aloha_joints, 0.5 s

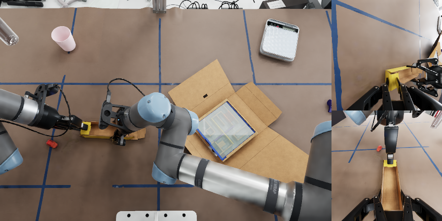R joints 22 -34 56 -35 110 -2, 396 163 19, 2 54 -84, 100 -5 -1, 56. L joints -38 -103 -82 -161 -128 -78, 403 274 39, -2 -56 -83, -5 -83 56, 27. Camera 189 -20 792, 35 -1 -94, -1 -100 1
[-0.669, -1.802, -1.435, -2.814, -2.235, -1.366, 0.30, 0.389, -0.599, 0.976, -0.612, 1.916, -0.034, 0.64]

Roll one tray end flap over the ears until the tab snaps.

[-0.607, -1.842, -1.699, -2.073, -2.064, -1.150, 0.30, 0.389, -0.599, 0.976, -0.612, 1.916, -0.034, 0.63]
